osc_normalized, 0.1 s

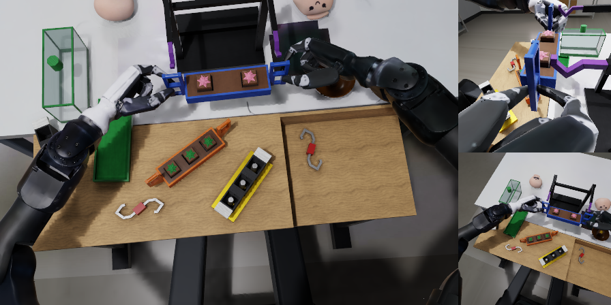R 550 -102 245, -24 91 -35, 97 23 -8, 7, tips -4 100 166, -3 128 181, -15 93 120, -33 96 122, -55 97 120. L 544 105 239, -9 -98 -17, 100 -9 -3, 8, tips 0 116 156, 0 149 166, 8 104 106, 27 105 107, 46 109 109. Camera 223 20 1014, 23 -2 -97, -7 -100 0

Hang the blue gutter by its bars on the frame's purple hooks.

[-0.002, 0.000, -0.005, 0.000, 0.000, 0.000, 1.00, 0.000, 0.000, 0.000, 0.000, 0.000, 0.000, 0.000, 0.000, 0.000, 0.000, 0.000, 0.000, 0.000, 0.000, 0.000, -0.004, -0.002, -0.010, 0.000, 0.000, 0.000, 1.00, 0.000, 0.000, 0.000, 0.000, 0.000, 0.000, 0.000, 0.000, 0.000, 0.000, 0.000, 0.000, 0.000, 0.000, 0.000]
